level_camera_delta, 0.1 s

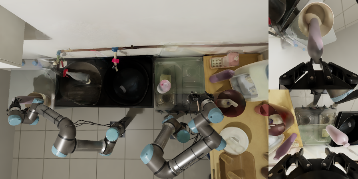R 376 1095 64, 1 88 48, -100 1 1, 88. L -1171 1190 9, -63 60 50, -63 0 -78, 29. Camera 1531, -9 99 8, 100 9 0

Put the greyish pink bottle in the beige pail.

L500506500500500500471
